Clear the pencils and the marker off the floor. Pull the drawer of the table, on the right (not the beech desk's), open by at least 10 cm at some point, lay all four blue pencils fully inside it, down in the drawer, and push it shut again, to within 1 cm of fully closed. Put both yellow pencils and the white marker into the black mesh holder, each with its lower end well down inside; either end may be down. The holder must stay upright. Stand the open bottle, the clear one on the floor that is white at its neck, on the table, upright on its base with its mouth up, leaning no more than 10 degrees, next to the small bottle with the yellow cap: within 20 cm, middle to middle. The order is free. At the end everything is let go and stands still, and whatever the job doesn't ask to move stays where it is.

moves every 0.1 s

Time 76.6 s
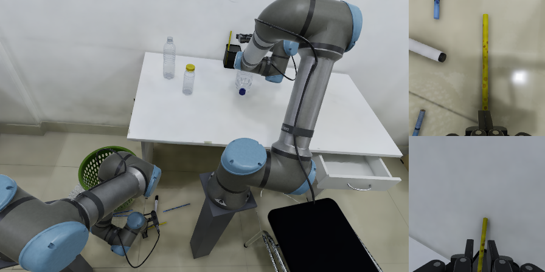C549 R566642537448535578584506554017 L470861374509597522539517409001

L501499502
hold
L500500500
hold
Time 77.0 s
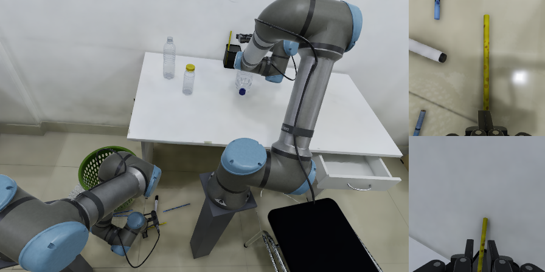C549 R566642537448535578584506554017 L470861374509597522539517409001

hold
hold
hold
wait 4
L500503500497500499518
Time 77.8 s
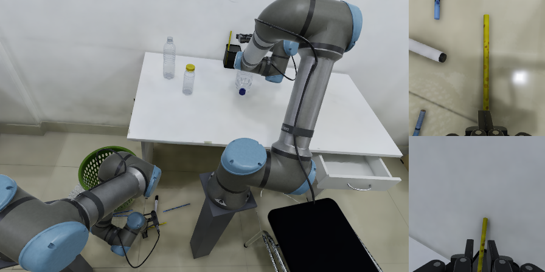C549 R566642537448535578584506554017 L470861374509597522539517409001

L500505501495501498518
L500507501494501497517
L501505503495501497500
L501504503496500498500
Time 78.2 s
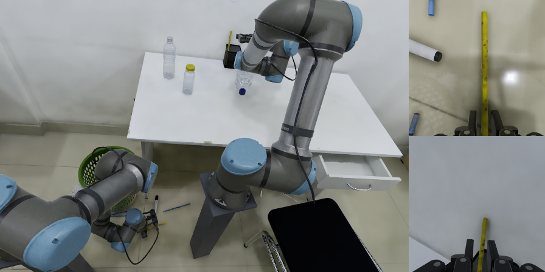C549 R566642537448535578584506554017 L470864374512598515538509408019

L501504501496500499500
L502503503497500499500
L502503502497501498500
L502502502
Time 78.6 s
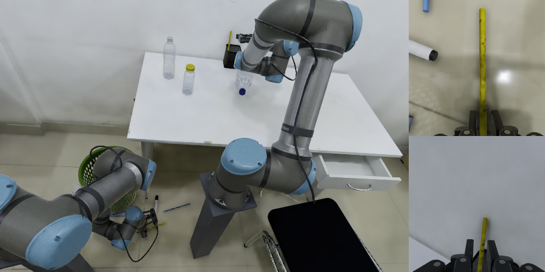C549 R566642537448535578584506554017 L470865374514598511538505408019

L501502502498500499500
L501503501
L501503500497500499500
L501502501
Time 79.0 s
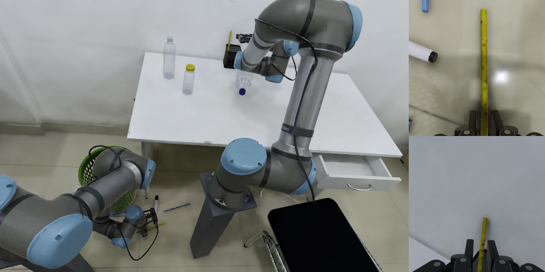C549 R566642537448535578584506554017 L470866374515599509538502408019

L500502500
L501502501499500499500
L501503500
L500503499
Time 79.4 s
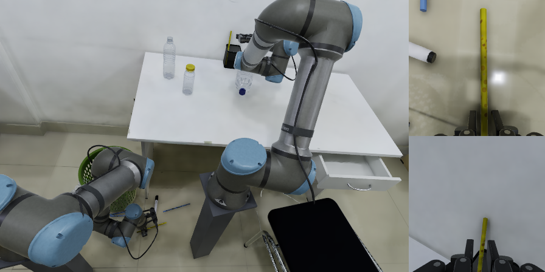C549 R566642537448535578584506554017 L470867375516598507538501407019

L500503500
L500503499
L501503499
L501502499499500500482
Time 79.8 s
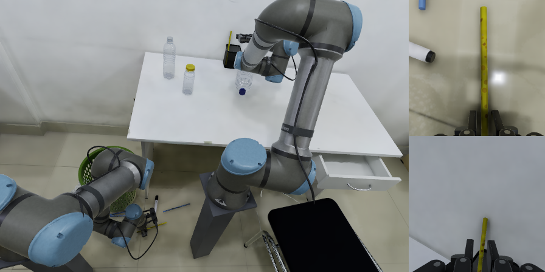C549 R566642537448535578584506554017 L470868375516598507538501407018

L501501500499500500482
L500500500499500500483
L500499501500500500495
L500499501500500500495
L501499501500500500495
hold
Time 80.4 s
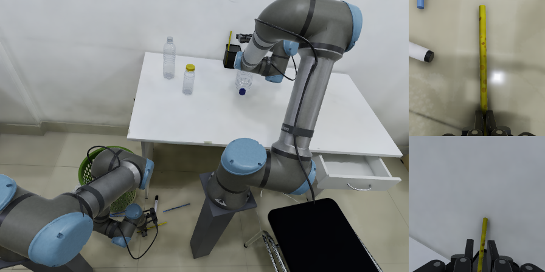C549 R567642537448535578584506554017 L470868375516599507538500407006

hold
hold
hold
L500500500500500500514
L500500500500500500506
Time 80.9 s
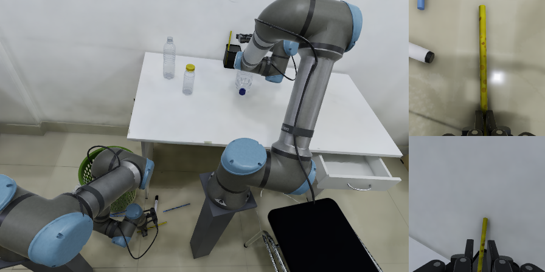C549 R567642537448535578584506554017 L470868375516599507538500407006

L500500500500500500506
L500501500500500500494
L500501500500500500488
L500501500500500500488
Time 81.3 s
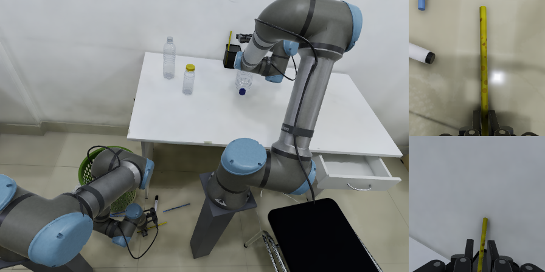C549 R567642537448534578584506554017 L470868375516599507538500407009

L499500499500500500490
L499500499500500500494
L499500499500500500495
L500501499500500500495
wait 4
L500497500502500501495
L500494500504500502495
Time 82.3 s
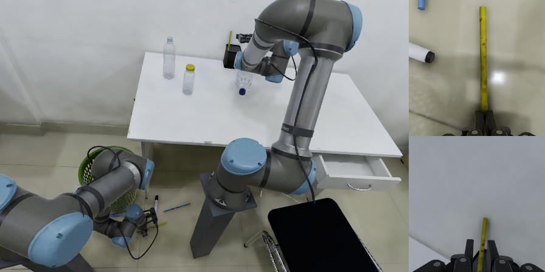C549 R567642537448534578584506554017 L470868375515599508538502407006

L500490499507500503495
L500488501509500503495
L501487502510500504495
L501487501509500504495
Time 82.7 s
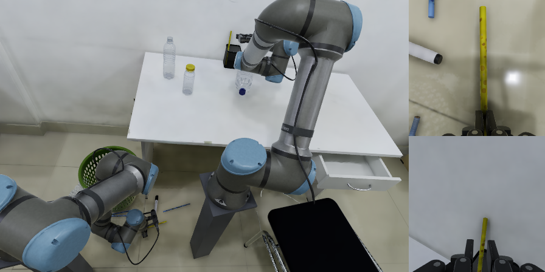C549 R567642537448534578584506554017 L470864375512598517538512408006

L500492499505500503495
L500496501
L501499502
L501499502
L501499502
L501499502
hold
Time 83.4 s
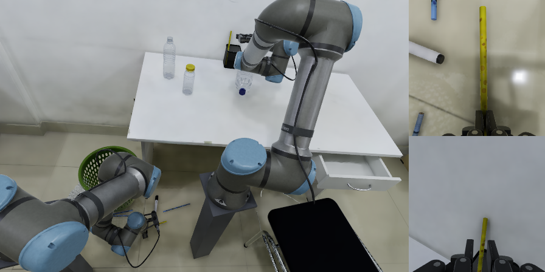C549 R567642537448534578584506554017 L470862374509597522537517409006

hold
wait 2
L500496494501501502495
L499487480505505507495
L497474464509510512495
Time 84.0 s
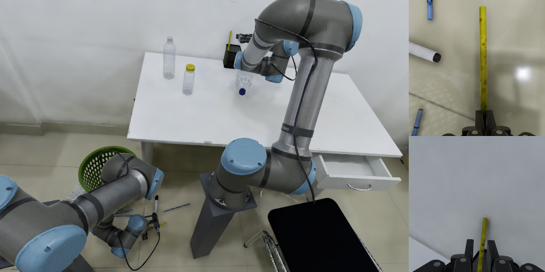C549 R567642537448534578584506554017 L470859370505597525533522408006

L494463456513514515495
L492460461513513514495
L493469474510509509495
L497484488505504504495
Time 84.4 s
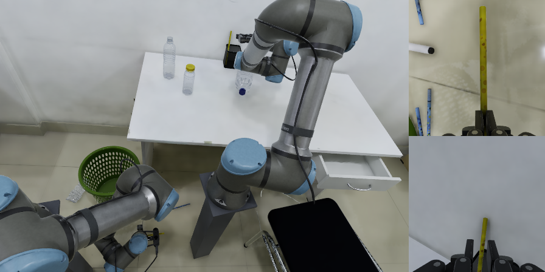C549 R567642537448534578584506554017 L467847358495592538516538409006

L499496497
hold
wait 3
L502497502
L508489509501500499495
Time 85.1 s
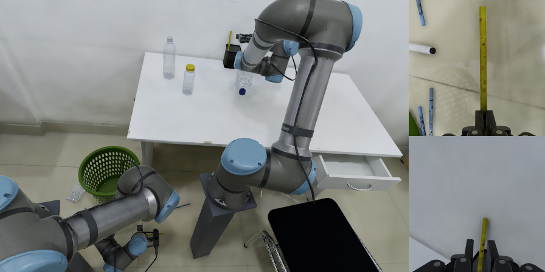C549 R567642537448534578584506554017 L468846358495592539515539409006

L516476518502501499495
L525461529503502498495
L532447536504502498495
L537433542505502498495
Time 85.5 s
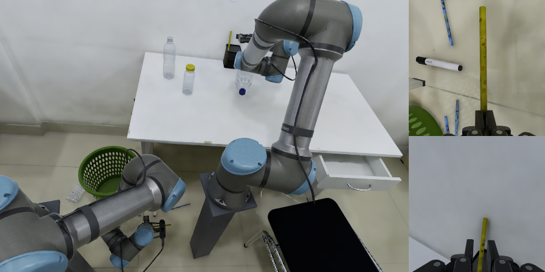C549 R567642537448534578584506554017 L477832368498591542514542410006

L539421545506502498495
L539409545507502498495
L537398543508502497495
L534388540509503497495
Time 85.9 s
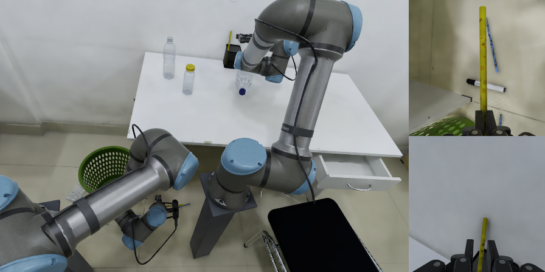C549 R567642537448534578584506554017 L491798384502586550513550414006

L527381534509503497495
L521377527509503497495
L513375519509502496495
L506375511509503496495
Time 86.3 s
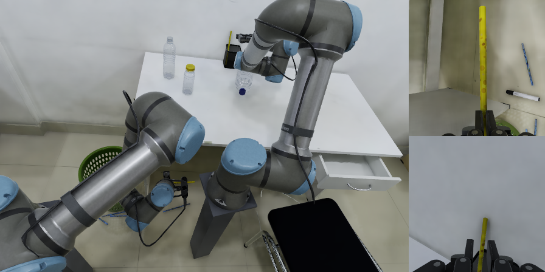C549 R566642537448534578584506554017 L498754393507580559513558420006

L497378503509502497495
L490384496509502497495
L484392489508501497495
L479402483508502497495
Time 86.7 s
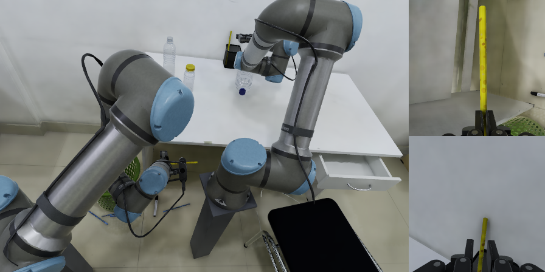C549 R567642537448534578584506554017 L494713391512573567513566426006

L475413479507502498495
L473425477507502498495
L474436477506501498495
L475448479506500498495
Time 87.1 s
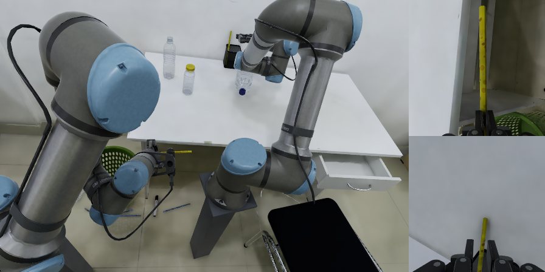C549 R567642537448534578584506554017 L486689385515567572514571431006

L479460482505500499495
L484472485503500499495
L490483490
L495493495
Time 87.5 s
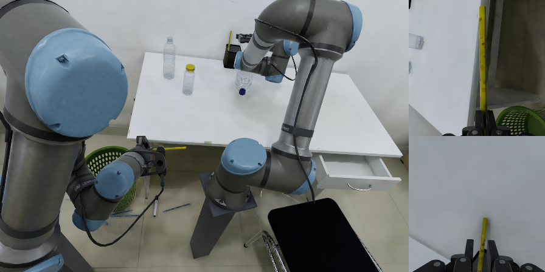C549 R567642537448534578584506554017 L479677379516564575515574434006

L499499499
hold
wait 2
L502500503
L509499512501499498495
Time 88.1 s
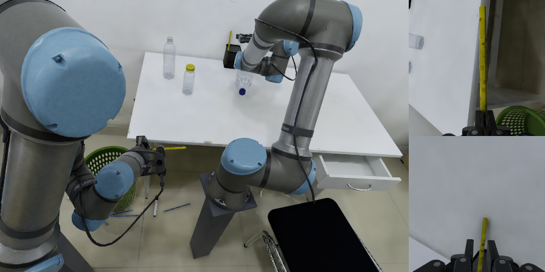C549 R566642537448534578584506554017 L479676379516564575515574434006

L520497526503498494495
L531494540504496491495
L540491553505495488495
L546487564505494486495
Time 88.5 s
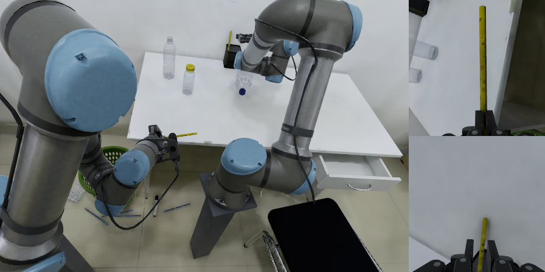C549 R567642537448534578584506554017 L489674392519559579525575438006

L550484574506493484495
L551478582506493483495
L551472588507493482495
L549466592508493481495
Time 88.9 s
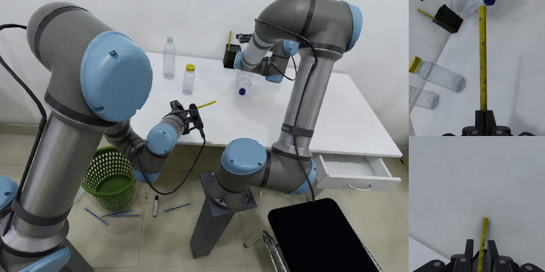C549 R567642537448534578584506554017 L510665424524546585548571448006

L546461593508493480495
L541457593508493480495
L535453590508494481495
L529451585509494482495
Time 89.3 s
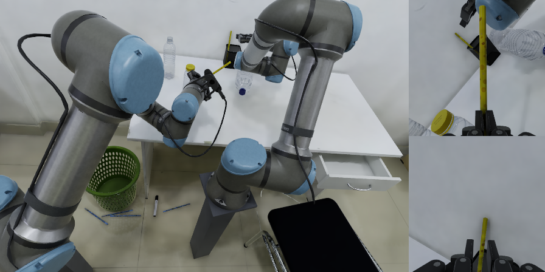C549 R566642537448534578584506554017 L525649458526531592568561460006

L523450579508495483495
L517451571508496484495
L512454562507497486495
L508459551506497488495
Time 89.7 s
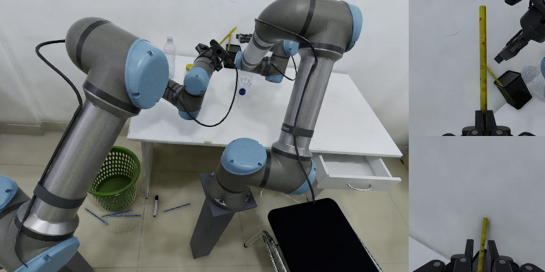C549 R566642537448535578584506554017 L531631483526516595581550470006

L505466541505498490495
L503475530504499492495
L501485518502499495495
L501494508
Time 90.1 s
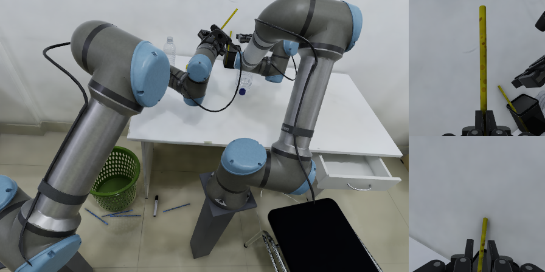C549 R566642537448534578584506554017 L532622493525510596586544473006

L500500502
hold
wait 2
R502494489499499501500
R509479461496497506500
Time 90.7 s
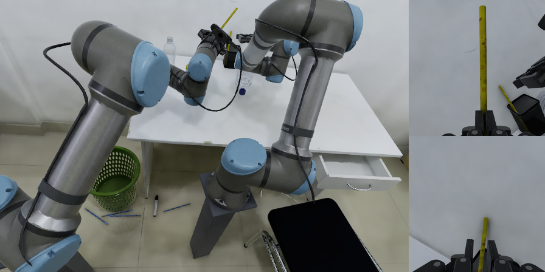C549 R567641535447535577584507554017 L532622493525510596586543473006

R514461425492495511500
R515450401490494516500
R509453401491495515500
R504467428494497512500
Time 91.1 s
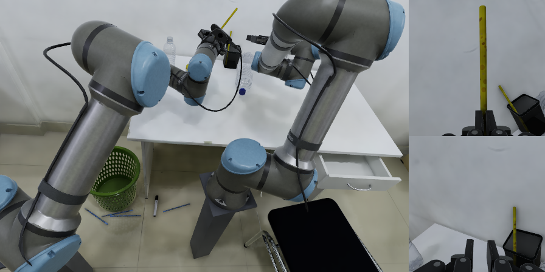C549 R571625503436532570577527558017 L532622493525510596586543473006

R500485465497499506500
R500496491
hold
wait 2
R478476496499494504500
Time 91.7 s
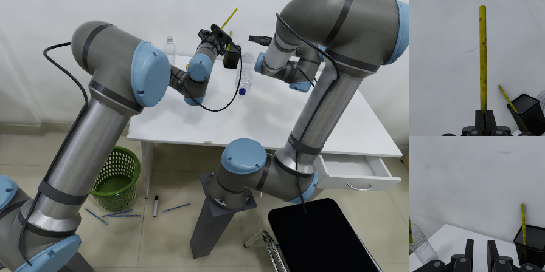C549 R570622497434531569575531558017 L532622493525510596586543473006

R440431485497484513500
R425411478496479517500
R451440484498486511500
R485482495499496503500
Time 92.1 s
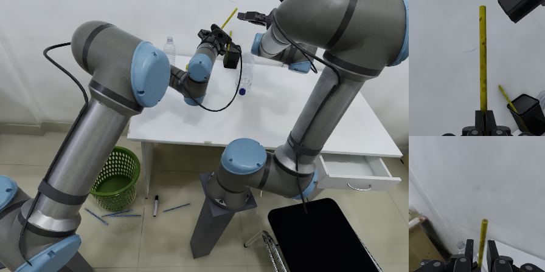C549 R551600491419522554558544569017 L532622493525510596586543473006

hold
hold
hold
hold
R496502502
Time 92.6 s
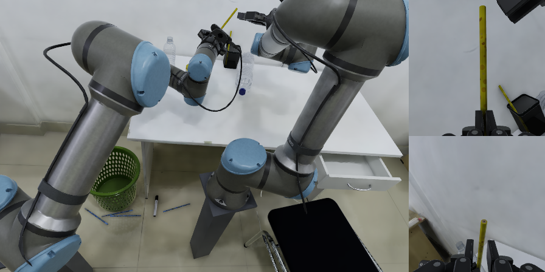C549 R551600492419522554558544569017 L532622493525510596586543473006

R493503505
R491505507
R491506508
R490505509
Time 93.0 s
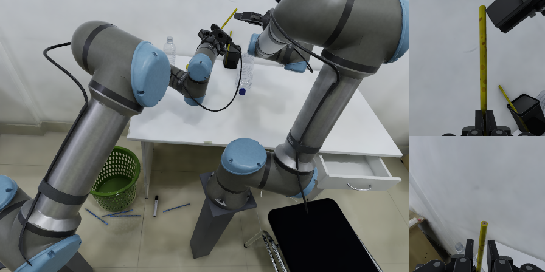C549 R548601493419522554558544569017 L532622493525510596586543473006

R489504509
R490504508
R490504508
R492503507
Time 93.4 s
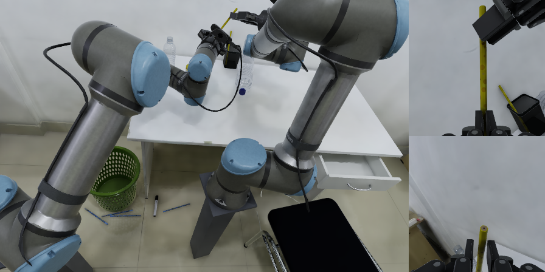C549 R544603496419522554558544569017 L532622493525510596586543473006

R493502506
R496501504500500500482
R498500502500500500482
R500500501500500500483
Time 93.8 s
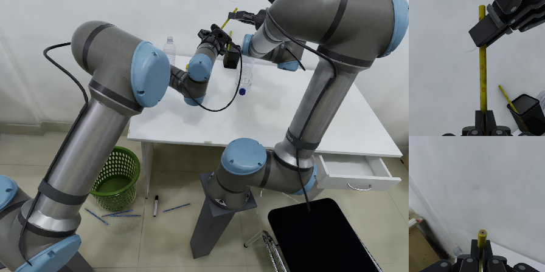C549 R543603498419522554558544569007 L532622493525510596586543473006

R500500501500500500493
R500500501500500500493 L500499500500500500514
R500500501500500500493 L500499500500500500513
L500500500500500500513
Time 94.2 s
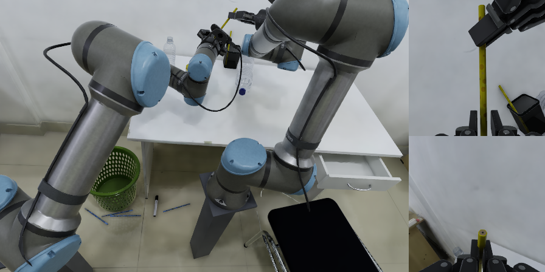C549 R543603498419522554558544569007 L532622493525510596586543473018

hold
R500499500 L499498496
R500497500 L498496493
R500497500 L498495493
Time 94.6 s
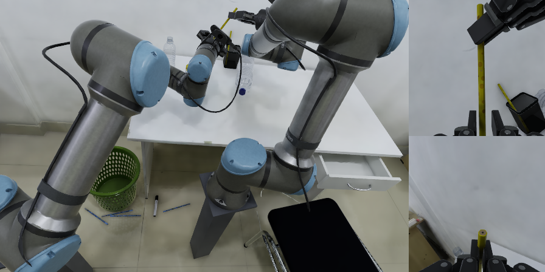C549 R543603498419523554558544569007 L532623492525511596586543473019

R500493500 L498489493
R500490499 L498486492
R500485499 L498482491
R500485499 L498482493
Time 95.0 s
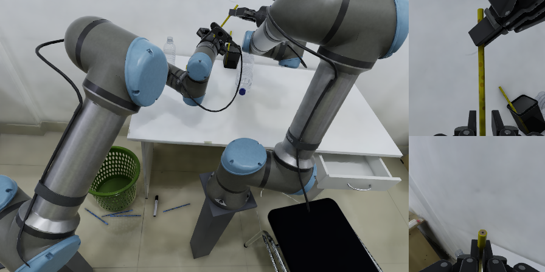C549 R543599498419523554558544569007 L531618489525510596586543473019

R500489500 L498487496
R500489500 L498487496
R500487500 L499486496
R500489500 L499487496
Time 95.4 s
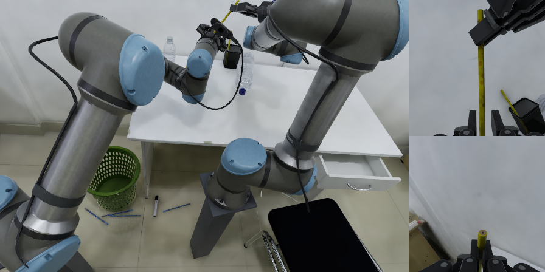C549 R543595498419522554558544569007 L531614488525510596586543473019

R500495500 L499492498
R500499499 L499497499
L500497500
L500497500
L500497500
L500498500
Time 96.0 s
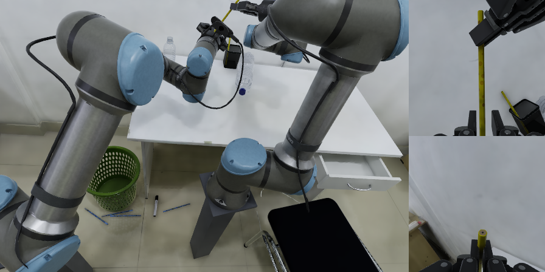C549 R543594498419522554558544569007 L531613487525510596586543473019

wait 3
R503503509500501499493
R512511531501504494493
R526524561501508487493
R538537583501511480493
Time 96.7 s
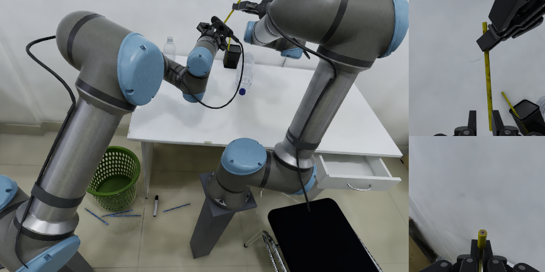C549 R549600511425530559566537565007 L531613487525510596586543473019

R547546592500512475493
R550551589500511472493
R549550577498508473493
R541543558498505477493
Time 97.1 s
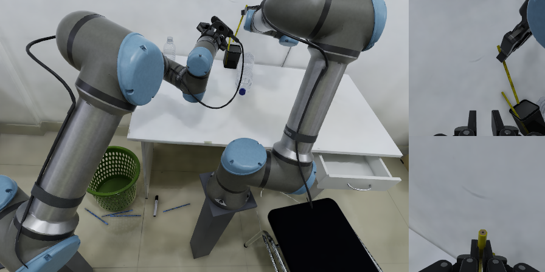C549 R566617541447552567582512555007 L531613487525510596586543473019

R528528536498503485493
R513514516499501493493
R503504505
hold
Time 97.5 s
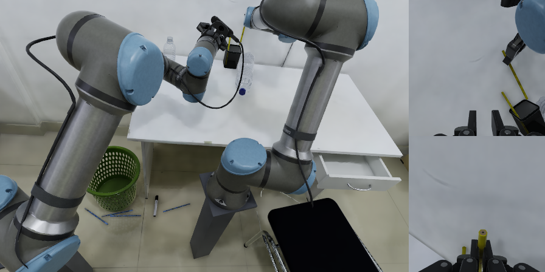C549 R571622547453558567584505554007 L531613487525510596586543473019

hold
hold
R500506500
R500511499
R499515498
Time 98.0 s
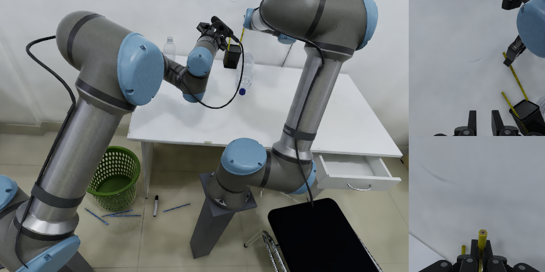C549 R571624547453558567584505554007 L531613487525510596586543473019

R499516498
R500516498
R500516498
R499516498
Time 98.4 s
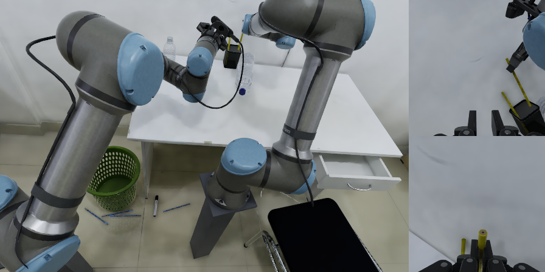C549 R571629547453558567584505554007 L531613487525510596586543473019

R499516498
R499516498
R499516498
R499517498
